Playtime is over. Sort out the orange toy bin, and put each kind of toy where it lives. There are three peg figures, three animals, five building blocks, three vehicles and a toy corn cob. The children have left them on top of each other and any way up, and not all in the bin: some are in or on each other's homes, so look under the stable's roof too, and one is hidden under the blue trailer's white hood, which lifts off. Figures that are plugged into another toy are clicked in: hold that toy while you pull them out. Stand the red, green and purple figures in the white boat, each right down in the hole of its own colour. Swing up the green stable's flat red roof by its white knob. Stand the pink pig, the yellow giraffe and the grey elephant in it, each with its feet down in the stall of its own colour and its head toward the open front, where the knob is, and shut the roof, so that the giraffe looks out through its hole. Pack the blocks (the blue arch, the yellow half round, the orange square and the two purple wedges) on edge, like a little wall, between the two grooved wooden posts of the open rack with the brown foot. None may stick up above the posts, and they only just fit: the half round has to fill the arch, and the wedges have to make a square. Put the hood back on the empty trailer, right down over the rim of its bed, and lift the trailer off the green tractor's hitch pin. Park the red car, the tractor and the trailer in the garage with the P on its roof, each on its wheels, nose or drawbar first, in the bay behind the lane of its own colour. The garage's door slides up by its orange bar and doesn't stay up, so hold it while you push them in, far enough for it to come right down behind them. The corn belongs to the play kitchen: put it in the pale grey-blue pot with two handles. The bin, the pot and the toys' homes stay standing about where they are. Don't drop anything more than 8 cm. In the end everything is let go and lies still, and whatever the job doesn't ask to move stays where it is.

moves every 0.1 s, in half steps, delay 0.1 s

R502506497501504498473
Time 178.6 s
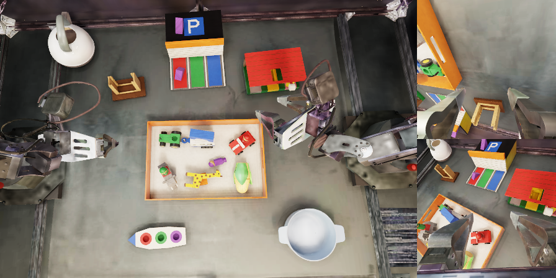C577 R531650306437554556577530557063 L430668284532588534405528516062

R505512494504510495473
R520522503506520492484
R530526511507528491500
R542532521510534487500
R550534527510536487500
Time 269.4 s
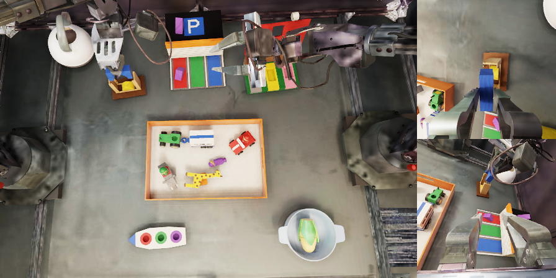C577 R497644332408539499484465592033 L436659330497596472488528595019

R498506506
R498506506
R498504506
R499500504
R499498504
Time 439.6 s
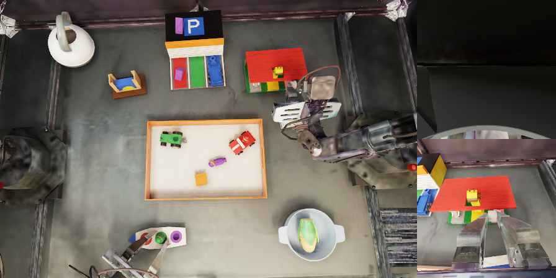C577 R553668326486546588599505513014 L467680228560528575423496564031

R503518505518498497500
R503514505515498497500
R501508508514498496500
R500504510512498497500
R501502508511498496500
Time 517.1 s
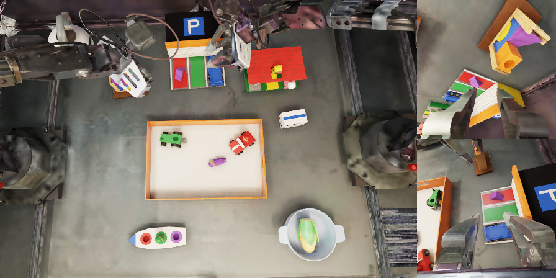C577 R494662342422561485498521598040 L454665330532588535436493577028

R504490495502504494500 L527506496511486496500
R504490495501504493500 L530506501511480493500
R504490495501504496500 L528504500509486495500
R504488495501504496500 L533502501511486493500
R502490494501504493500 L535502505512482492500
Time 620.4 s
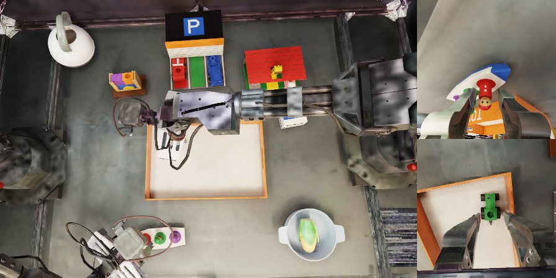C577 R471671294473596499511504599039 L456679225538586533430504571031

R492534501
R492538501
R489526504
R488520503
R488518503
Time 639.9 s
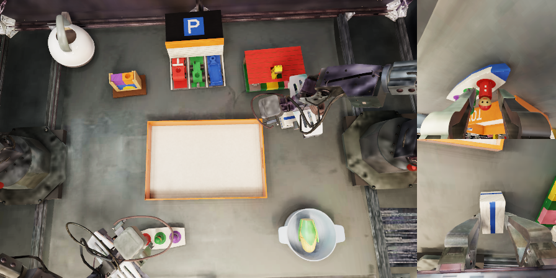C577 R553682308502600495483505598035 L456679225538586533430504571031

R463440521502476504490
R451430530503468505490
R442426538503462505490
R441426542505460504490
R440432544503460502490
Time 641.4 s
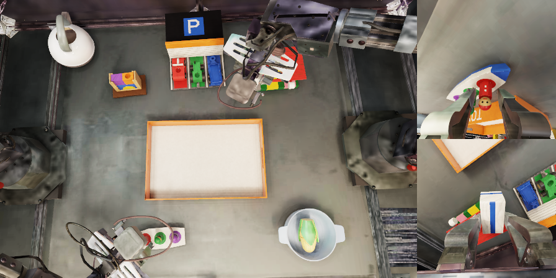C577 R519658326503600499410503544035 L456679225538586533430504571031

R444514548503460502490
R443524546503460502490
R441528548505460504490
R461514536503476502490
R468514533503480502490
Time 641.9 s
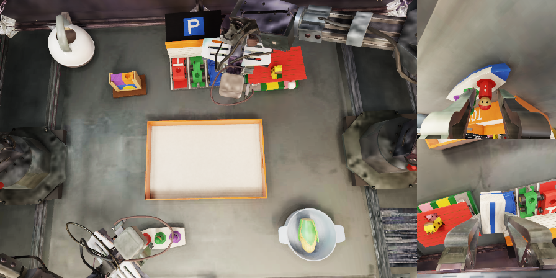C577 R508665332503600501401503512035 L456679225538586533430504571031

R467514532502478504490
R467516532502478504490
R472506529502486504490
R477502525502490504490
R480500522502490504490
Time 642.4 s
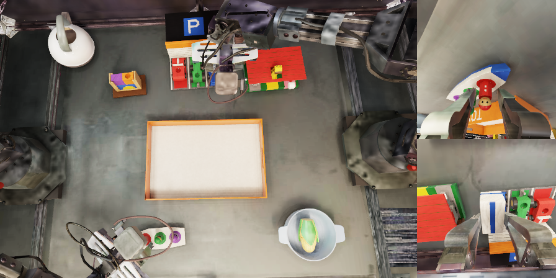C577 R502671335503600502400503495035 L456679225538586533430504571031

R483498522502490504490
R484496520502494504490
R484494523502494504490
R487492520502496504490
R487492520502498504490
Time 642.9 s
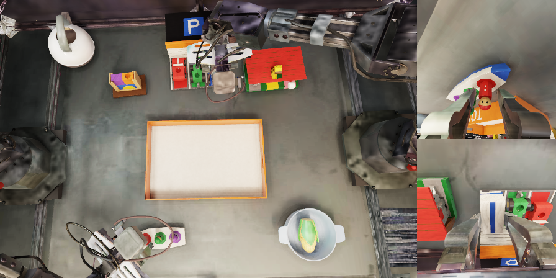C577 R499674337503600502401503487035 L456679225538586533430504571031

R485490519502498504490
R488486518
R493484515
R497482513
R497482513
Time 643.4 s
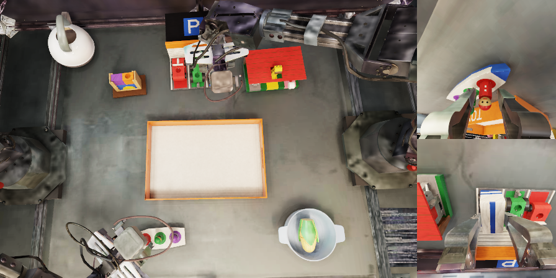C577 R497675338502600502401503485035 L456679225538586533430504571031

R497482513
R497482513
R498484512
R498486509
R498490503
R497490500
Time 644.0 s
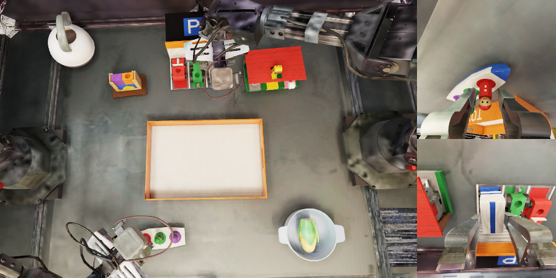C577 R497674339502600502401502486035 L456679225538586533430504571031

R499492502
R499492502
R497492500
R499496502
hold
hold
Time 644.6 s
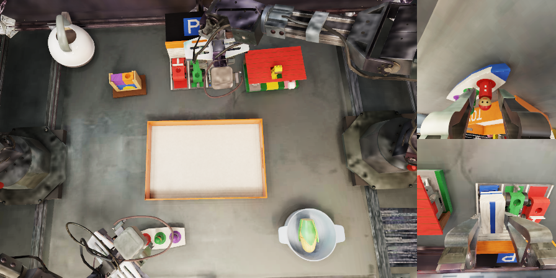C577 R497673340501600502401502486035 L456679225538586533430504571031

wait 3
R498502499
R498504499
R497508498500500497490
R497512498
R501520496
R505526494498500493490
R506528492498500493490
R507530491496500492490
R506528492498500493490
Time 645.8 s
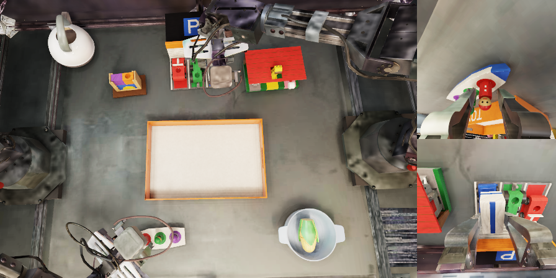C577 R496673340501600503401501486035 L456679225538586533430504571031

R506528492498500493490
R506526492498500493490
R505526491498500493490
R503524492498500493490
R505524494498500493490
R502516494
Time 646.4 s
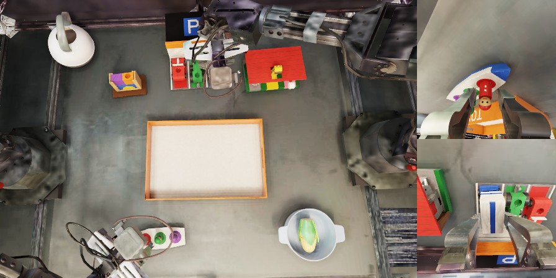C577 R497675340503600502401503486035 L456679225538586533430504571031

R499510494
R500504497
R498502496
hold
hold
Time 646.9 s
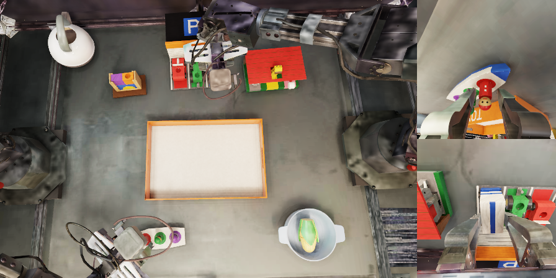C577 R497677339504600502401505486035 L456679225538586533430504571031

hold
hold
R500500500500500500514
R500500500500500500507
hold
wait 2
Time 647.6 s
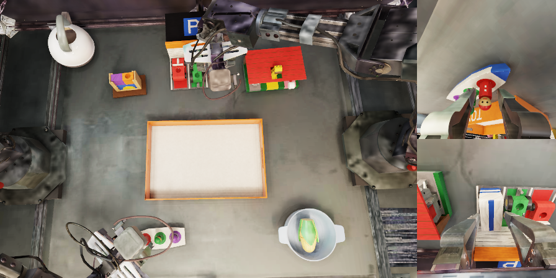C577 R497677339504600502401505486042 L456679225538586533430504571031

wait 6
R503500500
hold
R507500501
R510498500
R513498503
R513496503
R510492503
R508490503
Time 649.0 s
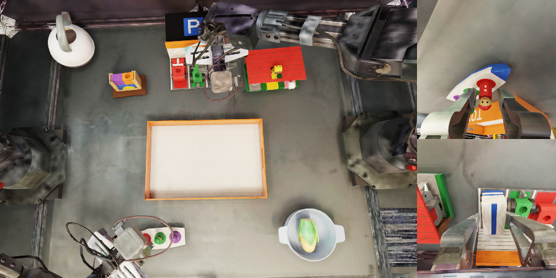C577 R498678339505600501401505486042 L456679225538586533430504571031

R505486504
R499486504
R498488503
R495494503
R495494503
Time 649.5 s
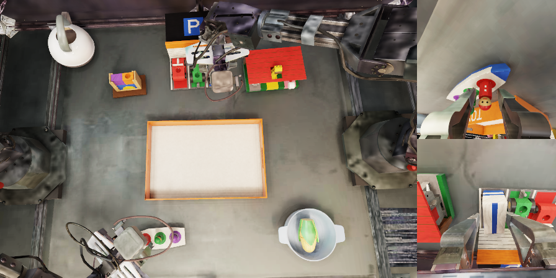C577 R498677339505600502401505486042 L456679225538586533430504571031

R495494503
R496496502
R496496502
R496496502500500503510
R499498502500500503510
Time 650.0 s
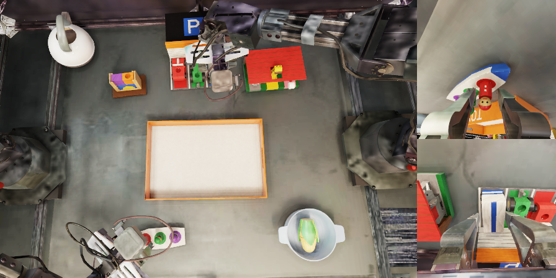C577 R498677339505600502401505486044 L456679225538586533430504571031

R499498502500500503507
hold
hold
hold
hold
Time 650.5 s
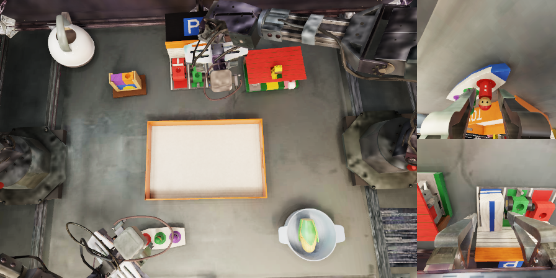C577 R497677339503600502401504486052 L456679225538586533430504571031

hold
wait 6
R497494500
R493490502
R494478501501502498500
R492468501503504500500
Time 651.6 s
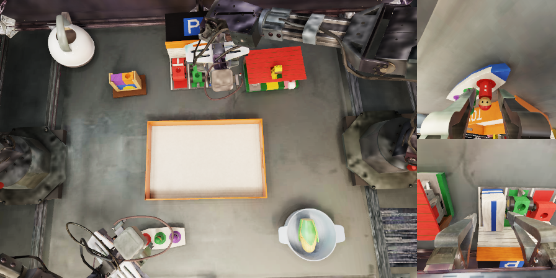C577 R498676339504600501401504486052 L456679225538586533430504571031

R493468499503506500500
R494464498504512501500
R495460496504518501500
R494460495506520499500
R492468494506514499500
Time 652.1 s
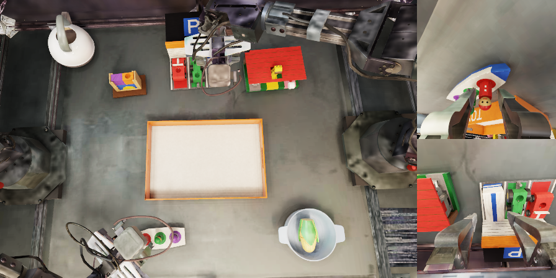C577 R499670340506600502400506495052 L456679225538586533430504571031

R493470489508522499461
R494468488508532499461
R496468489511538499474
R497472490513540500493
R497476490514542501500
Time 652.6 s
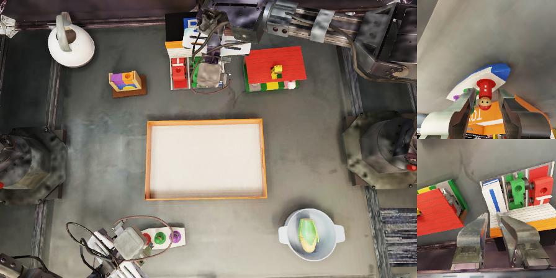C577 R500665340509599506402508520014 L456679225538586533430504571031

R499480492514540501500
R500484490514540501500
R503488490514540501500
R504492488514540501500
R504494488515540504500
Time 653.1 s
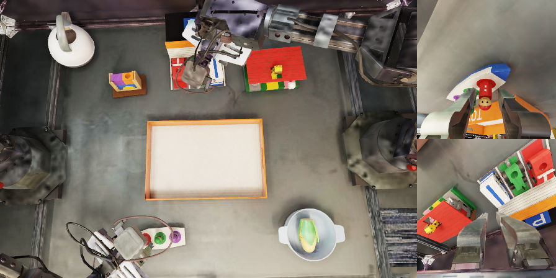C577 R501661340512598513415503552014 L456679225538586533430504571031

R503494487515540504500
R503494490516540505500
R502496488515538507500
R502496488515538507500
R502496488517538508500
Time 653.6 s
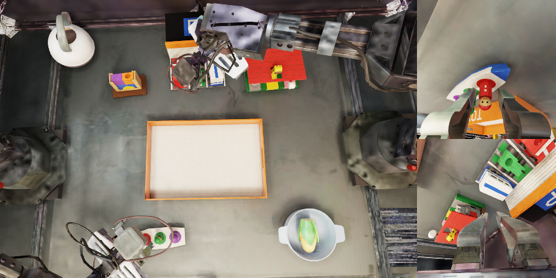C577 R504660339514597520437493577014 L456679225538586533430504571031

R500496490518538509500
R499498489517538511500
R499498489517538511500 L500500497
R497500490518538512500 L497490495
R499500492517538514500 L496482489
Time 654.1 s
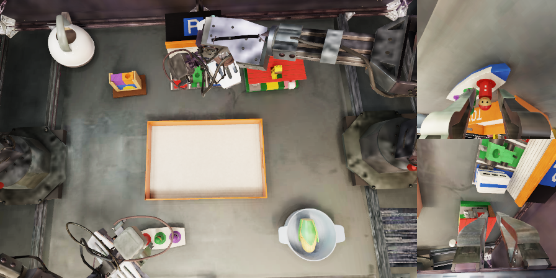C577 R506659339515595527466479592014 L456679226538586533430504571031

R496500492516532512500 L494472482
R496500492514528514500 L492464481
R495500491514524511500 L492464481
R496500489514526514500 L494468482
R496502489516532515500 L495474483
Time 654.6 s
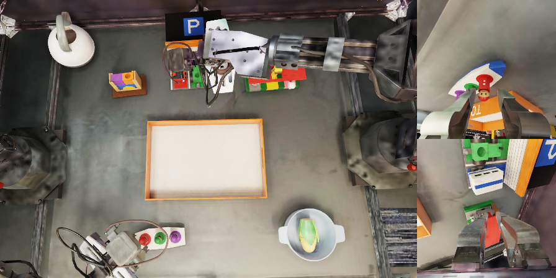C577 R507659338514593534493467594014 L454675224537586534429503571031

R495504491516534518500 L499478492
R495504491518534519500 L500482500498502499500
R495502493515526517500 L503480512497504500500
R492500494510518513500 L504480524499506502500
R494502495508514509500 L505484532
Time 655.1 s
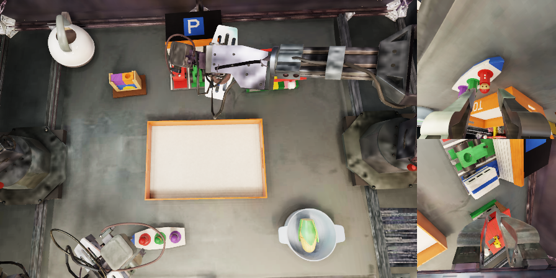C577 R508660337512591540521458588014 L453671224538587532431503573031

R494500495510514510500 L504486537499504502500
R494500495510512510500 L504486537
R492502494508510509500 L504488537499504502500
R492502494507508508500 L503490538
R492500494507508508500 L503490538499504502500
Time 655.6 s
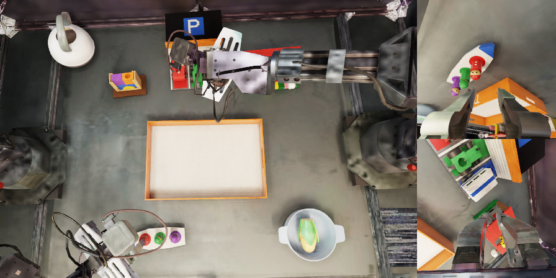C577 R508660336511590543533456583014 L454668230538587530434503575031

R494502495507508508500 L504490539499504502500
R492502494507508508500 L504492539499504502500
R492500494507508508500 L503494538500504503500
R492500494507508508500 L500492538500504503500
R494500495506506505500 L501494534
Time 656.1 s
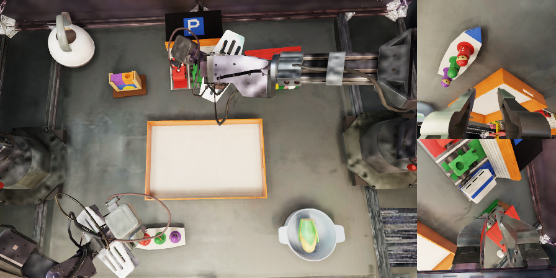C577 R509661336510589545542455579014 L455665237538588529437502578031

R494500495506506505500 L503494535498502503500
R494502495507508508500 L501496537498504503500
R493504492507508508500 L503496538499504502500
R492502494507508508500 L503496538499504502500
R492500494507506508500 L501496537500504503500
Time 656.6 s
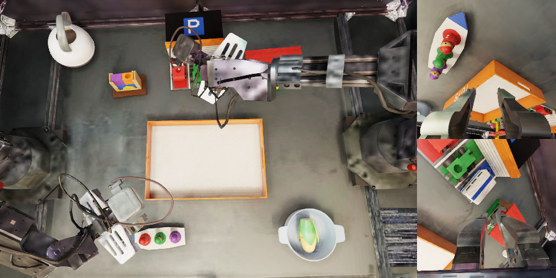C577 R509661335509588547549455575014 L455664244538589526440502580031

R492502494507506508500 L503496538500504503500
R492502494507508508500 L502498540500504503500
R492502494507508508500 L503498535498504503500
R494502495507506508500 L501496534
R492502494507506508500 L501498537499502502500
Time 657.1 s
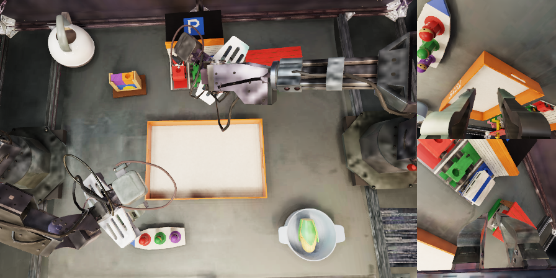C577 R509662335508587549556456570014 L456662252538589525444501583031

R492502494507506508500 L501498537499504502500
R492502494507506508500 L501498537499504502500
R492504494507506508500 L501498537498504503500
R492502494505508509500 L503498535
R492502494505508509500 L503498535499504502500
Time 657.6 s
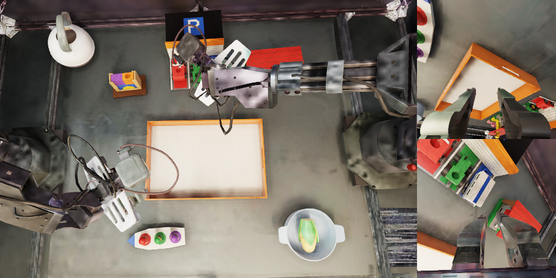C577 R509663334507586551563457565014 L456661259537590522447501585031

R492502494507506508500 L502498532
R492502494507506508500 L501500534499504502500
R492504494507506508500 L503500535499504504500
R492504494507506508500 L503500535498504503500
R492504494505506509500 L504498537499502502500
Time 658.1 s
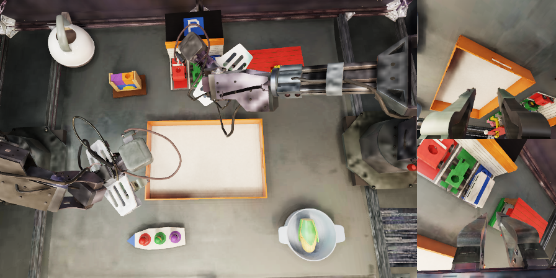C577 R509663334506585552570459559014 L457660266537591521451500587031

R492504494505506509500 L505498535497502500500
R492504494507506508500 L504500534499504502500
R492502494507506508500 L505498535499504502500
R492502494505506507500 L504498531
R492506494505506507500 L504498531497502500500
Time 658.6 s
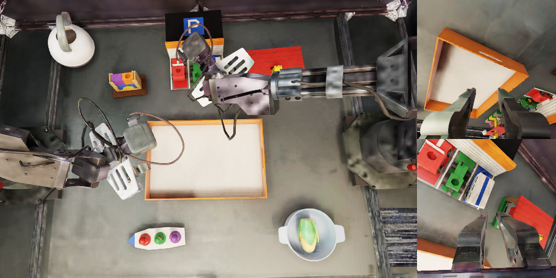C577 R508664333504584554576462553014 L457659274536591519455499589031

R492506494505506509500 L506496531497504500500
R492508494505506509500 L508496535497504500500
R492508494505506509500 L510494536497504500500
R493508492507506508500 L513492536
R494508495507506508500 L514490534497502498500
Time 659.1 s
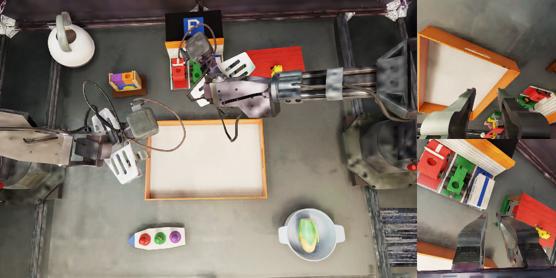C577 R508665332503583556581466547014 L456659281534592517459499591031

R493508492505506507500 L515490535498504499500
R493508492505504507500 L513490528
R492510494505504507500 L515492530498502499500
R492510494505506507500 L514494531
R493512492505506507500 L513496536497502500500
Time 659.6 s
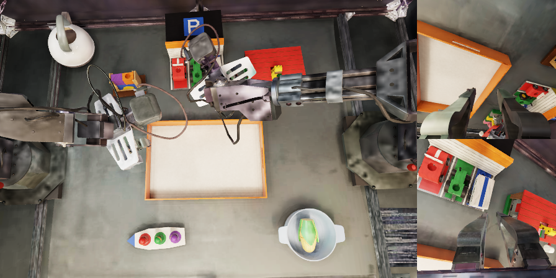C577 R508666332501582557586470541014 L457657287534593515462499593031

R495514493505506507500 L514496537497502500500
R493516492505504507500 L513496538497502500500
R493516492505504507500 L513494538497502500500
R493516492505506507500 L514494537498502499500
R495516493505504504500 L514496531498502499500
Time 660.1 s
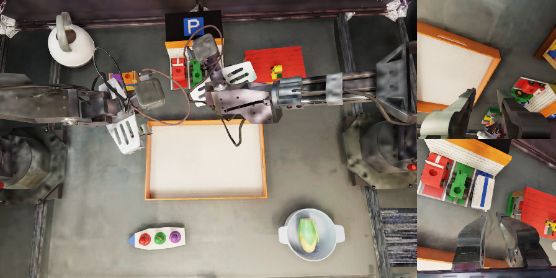C577 R508667331499581559590475535014 L458656295533593513466499594031

R495518493505504504500 L512496533498502499500
R495520493505506507500 L513496536497504500500
R495522493505506507500 L513496538
R495524493505504504500 L513496538497502500500
R496524492505504504500 L513496538
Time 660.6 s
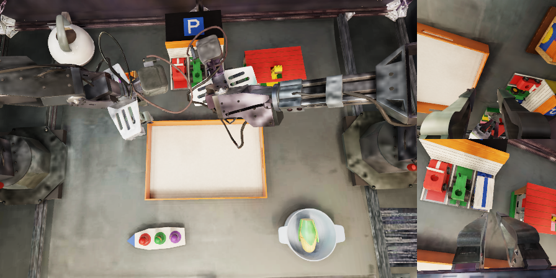C577 R507667330497580560594481529014 L458656301532594511470499595031

R496524492503504505500 L513496538498502499500
R495524491503504505500 L512496540498502499500
R495524493505504504500 L513496536498502499500
R496526492505504504500 L513496536498502499500
R496528492505504504500 L511496537497504500500
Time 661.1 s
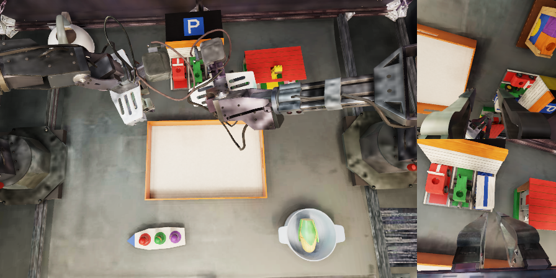C577 R507669330496579562596487523014 L459655308531594510474499597031

R495532491505504504500 L512496540
R496530492503504505500 L512496543498502499500
R496532492503504505500 L512496540500504500500
R496532492503506505500 L512496540
R496530492505504504500 L512494540498502499500
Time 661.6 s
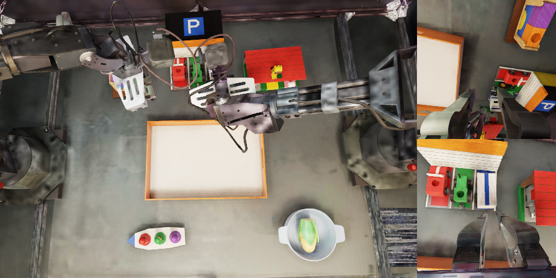C577 R506672329494578563598494517014 L460655316530595508478499598031

R498528493505504504500 L511496537498502499500
R498530493 L511496537498502499500
R498530493504502501500 L511496537498502499500
R497530490503502502500 L512496540498504499500
R497530490503502502500 L510496542
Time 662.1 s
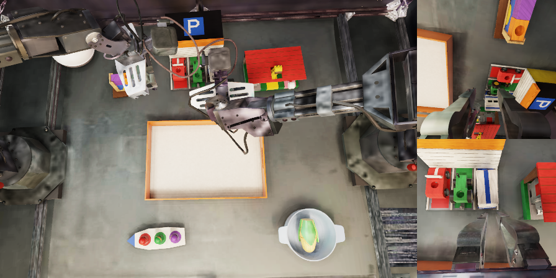C577 R506675328493576564599499512014 L460655322529596506482499598031

R496530492503502502500 L510496542498502499500
R498532493 L510494542498502499500
R499532492504500501500 L510494542498504499500
R498530493504502501500 L510496539
R498524493 L510496539498502499500
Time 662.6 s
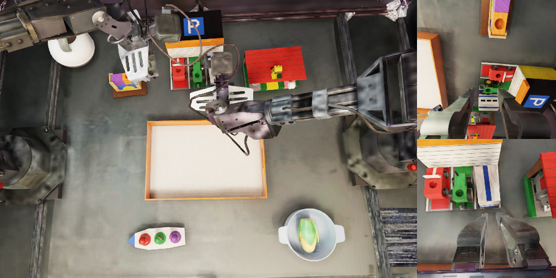C577 R505678328492575565600503509014 L461655330527596504487500599031

R499522494 L510496539498502499500
R499518494 L509498540498504499500
R499518494 L509498543
R499514494501498498500 L510496542500502497500
R500510497 L509496540500502497500
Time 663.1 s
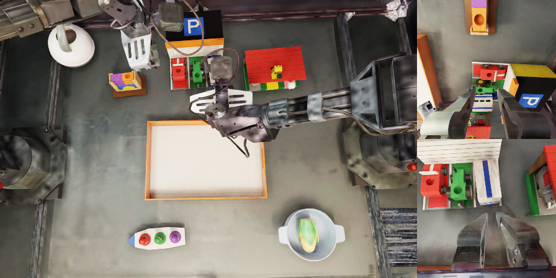C577 R505680327492575566600503509014 L461655337526597502491500600031

R500506500 L509496537500502497500
R500504500 L507498533500502497500
L507496526
L510496523500500497500
L510496523500502497500
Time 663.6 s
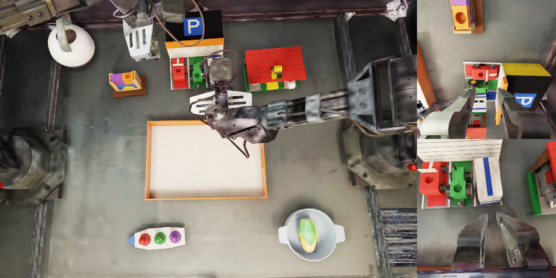C577 R505681327492575566600503509014 L461656342525597501494501600031

R499500502 L508498525
L508496525
L508496525
L508496522500500497500
R499500502 L507496521
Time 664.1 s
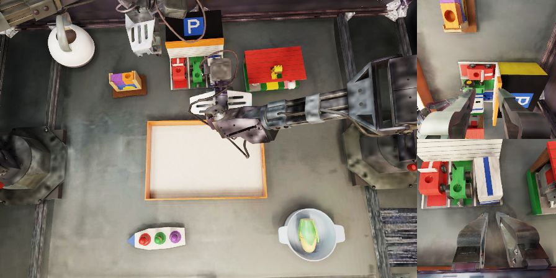C577 R505681327492575566600503509014 L462657346524597500495501600031

L508496519
R497500500 L508496519501500496500
R497498500 L508494519
R496498502 L507494521
R496498502 L508494519501500496500
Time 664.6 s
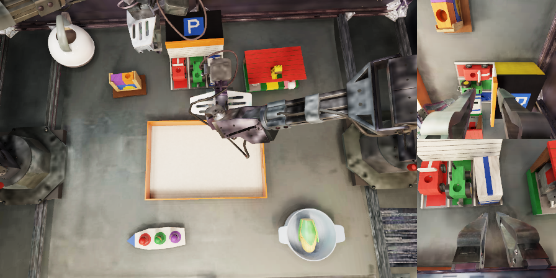C577 R505682327492575566600503509014 L462657348523597500497501600031

L508494519
L508494519
L509496520500500497500
L511496519
L508496516
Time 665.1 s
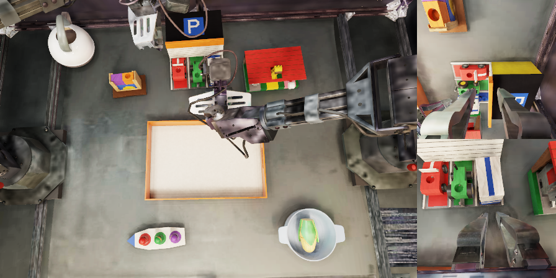C577 R505681327492575566600503509014 L463658350523597499498501600031

L507492513
L507494511
L507494511
L505492509
L507492511
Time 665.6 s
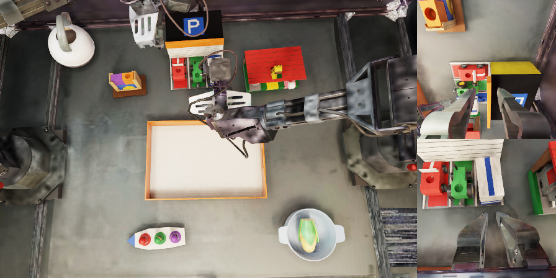C577 R505681327492575566600503509014 L463658351523597499498502600031

L504494508
L503498505
hold
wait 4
L498506499
L499514494
